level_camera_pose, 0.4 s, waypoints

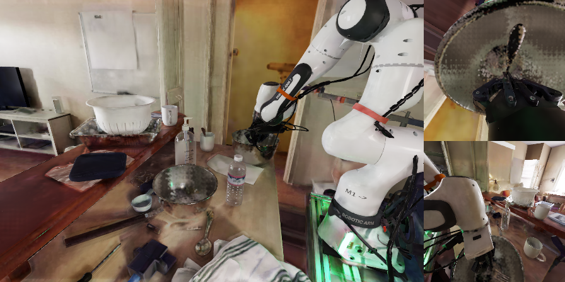R 237 422 987, -6 97 25, -97 0 -23, 8. Camera 505, 2 38 93, 100 -4 0
R559605497494597525403500477008

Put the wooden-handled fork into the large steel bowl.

R559605497494597525403500477032
